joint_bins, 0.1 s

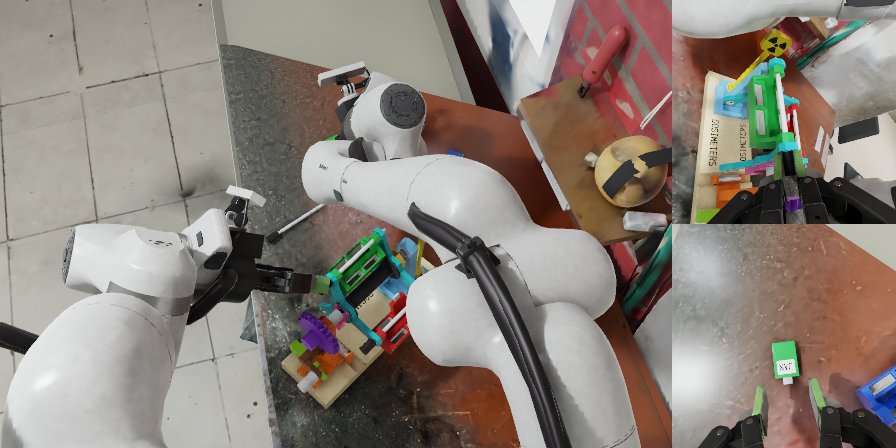R joints 5 54 0 -82 18 165 -23, 834 -168 50, 48 11 -87, 23 -97 1, 43. L joints -14 8 6 -131 -71 115 78, 485 -36 224, -6 -85 -52, -59 -39 71, 12. Camera 2 62 1208, 50 -13 -86, -25 -97 0

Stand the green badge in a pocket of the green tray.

128 129 128 129 128 128 128 127 128 128 128 128 128 128 128 0
